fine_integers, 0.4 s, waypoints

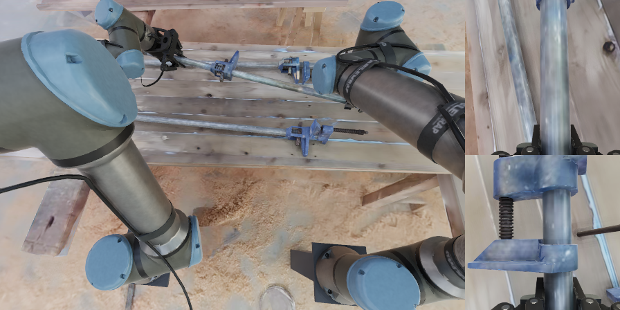R 533 -335 103, -6 -20 -98, -97 25 1, 26. L 692 269 104, 31 -39 -87, -88 22 -42, 26. Camera 67 -1 758, 36 7 -93, 8 -100 -4
53339,-33477,10306,18198,-23445,1842,2593,69247,26931,10374,-17737,24318,-8013,2567

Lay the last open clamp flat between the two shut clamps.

57017,-22892,7219,19887,-22059,2175,19,63652,39185,6548,-19313,22640,-8093,22
